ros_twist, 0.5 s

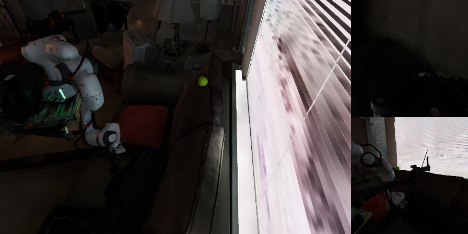R 298 -554 44, -10 -60 -79, 12 78 -61, 0. Camera 549 -1315 1218, 13 72 -68, 98 -17 0

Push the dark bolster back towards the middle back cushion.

twist: {linear: {x: -0.013, y: 0.021, z: 0.015}, angular: {x: 0.00, y: 0.00, z: 0.00}}
gripper: {position: 0.001}
